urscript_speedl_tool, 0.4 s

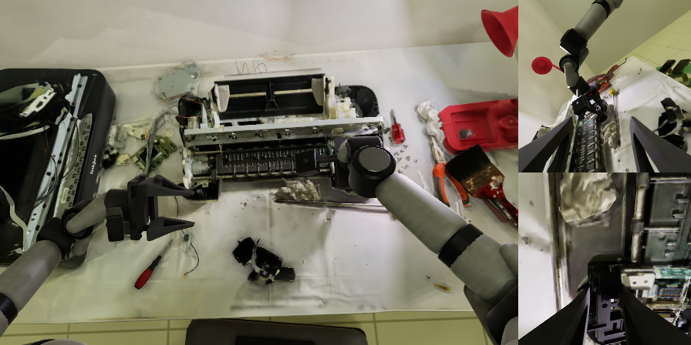R 131 849 315, 0 100 0, -2 0 100, 29. L -167 700 210, 100 -1 -7, -5 58 -82, 53. Camera 888, -6 93 36, 100 6 0

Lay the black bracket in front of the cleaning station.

speedl(in_tool([-0.017, -0.002, -0.120, 0.00, 0.00, 0.00]), a=5) # right
rq_move(171) # right
speedl(in_tool([0.000, 0.000, 0.000, 0.00, 0.00, 0.00]), a=5) # left
rq_move(102) # left
